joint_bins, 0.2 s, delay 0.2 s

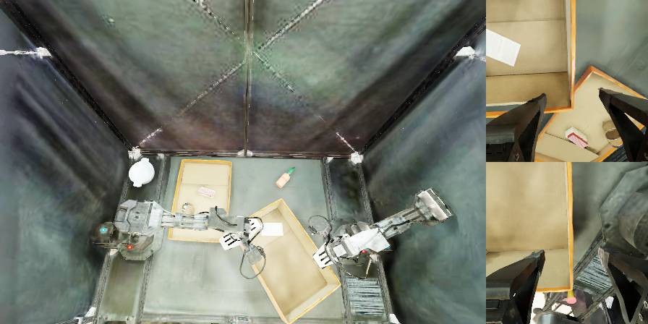R joints 24 -35 38 1 85 83, -78 -306 190, -1 1 -100, 52 -85 -2, 62. L joints -2 19 -17 0 87 54, -15 16 178, 0 1 -100, -54 84 1, 61. Camera -167 4 1136, 45 1 -90, 2 -100 1

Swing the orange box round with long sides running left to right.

127 131 138 128 115 127 243 128 130 137 128 117 128 242
